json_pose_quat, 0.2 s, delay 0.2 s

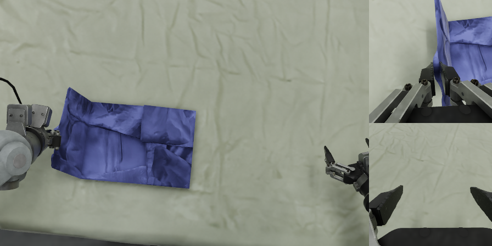R 422 -332 148, 78 22 -58, 27 -96 1, 100. L 391 362 138, 34 -2 -94, -3 -100 1, 9. Camera 145 28 1304, 25 2 -97, 8 -100 0
{"right": {"position": [0.422, -0.332, 0.148], "rotation": [0.061, -0.881, -0.124, -0.453], "gripper": 0.100}, "left": {"position": [0.391, 0.362, 0.138], "rotation": [0.006, 0.985, -0.012, 0.171], "gripper": 0.009}}

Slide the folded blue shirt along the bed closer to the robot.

{"left": {"position": [0.389, 0.413, 0.093], "rotation": [0.005, 0.983, -0.027, 0.182], "gripper": 0.000}}
